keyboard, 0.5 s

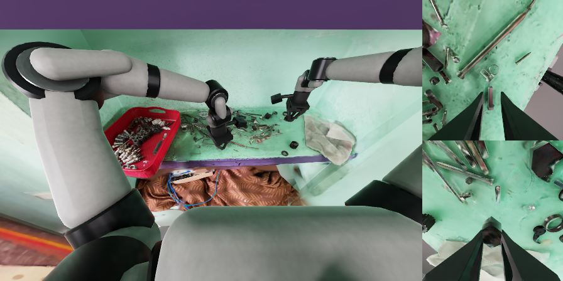R 375 372 507, 6 100 -2, 23 1 97, 23. L 46 416 369, 16 98 8, 41 0 -91, 23. Base. Camera 434, 1 72 69, 100 -1 0

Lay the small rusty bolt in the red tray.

R> x10 L> a2 f2 w3 x23
